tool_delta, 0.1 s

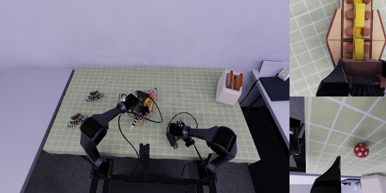R 247 962 369, 52 83 19, -35 0 94, 90. L -48 907 526, 14 95 29, 90 1 -44, 63. Camera 1016, -2 82 57, 100 2 0

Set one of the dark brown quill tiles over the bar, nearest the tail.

R500500500500500500501 L500499503500500501459
